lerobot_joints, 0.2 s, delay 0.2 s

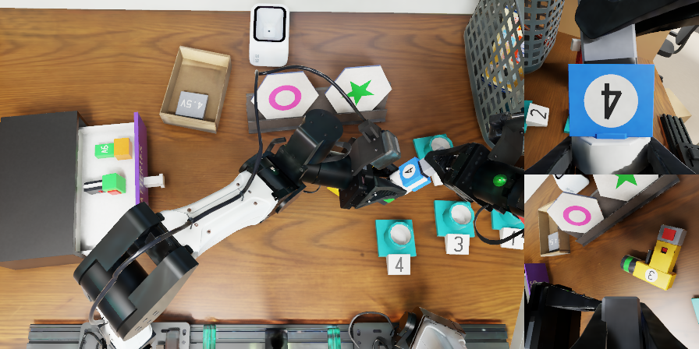R joints -23 66 68 -64 -37 13, 270 -248 269, 58 41 -70, -20 -76 -61, 18. L joints -47 107 68 18 47 -3, 251 -197 217, -10 -96 -25, -95 2 30, 39. Camera 26 34 900, 33 -2 -94, 0 -100 2
{"right_j1.pos": -22.8, "right_j2.pos": 65.6, "right_j3.pos": 67.8, "right_j4.pos": -64.3, "right_j5.pos": -37.3, "right_j6.pos": 12.5, "right_grip.pos": 19, "left_j1.pos": -46.9, "left_j2.pos": 106.8, "left_j3.pos": 67.6, "left_j4.pos": 18.1, "left_j5.pos": 47.3, "left_j6.pos": -3.1, "left_grip.pos": 40}

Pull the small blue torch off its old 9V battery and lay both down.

{"right_j1.pos": -25.1, "right_j2.pos": 66.9, "right_j3.pos": 73.0, "right_j4.pos": -64.1, "right_j5.pos": -36.4, "right_j6.pos": 11.2, "right_grip.pos": 0, "left_j1.pos": -46.9, "left_j2.pos": 107.8, "left_j3.pos": 66.3, "left_j4.pos": 17.3, "left_j5.pos": 47.9, "left_j6.pos": -3.1, "left_grip.pos": 0}
